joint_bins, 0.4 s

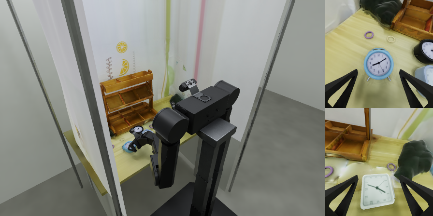R joints -5 8 -1 -87 1 -1 33, 605 -279 79, 85 -12 -51, -5 -99 15, 99. L joints 4 -1 -27 92 -3 51 -51, 530 158 61, 66 28 -69, 40 -92 0, 99. Torso joints 40. Base. Camera -350 650 1045, 62 -54 -56, -65 -76 0

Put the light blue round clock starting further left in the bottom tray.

128 128 128 128 128 128 128 253 134 129 134 110 143 123 145 253 128 128 128 128
